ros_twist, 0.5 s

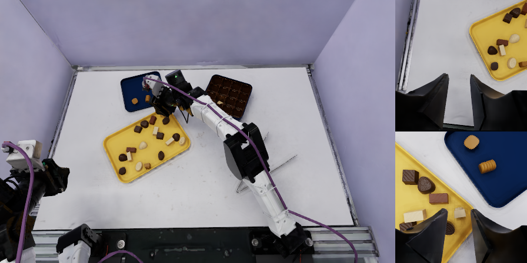R 494 116 67, 28 76 -58, 95 -32 2, 34. L 197 357 211, 84 7 -54, 9 -100 0, 30. Camera 25 -43 803, 44 1 -90, -1 -100 -1

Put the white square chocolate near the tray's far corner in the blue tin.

right_twist: {linear: {x: 0.002, y: 0.001, z: -0.004}, angular: {x: -0.01, y: 0.01, z: 0.01}}
right_gripper: {position: 0.034}
left_twist: {linear: {x: 0.000, y: 0.000, z: 0.000}, angular: {x: 0.00, y: 0.00, z: 0.00}}
left_gripper: {position: 0.031}
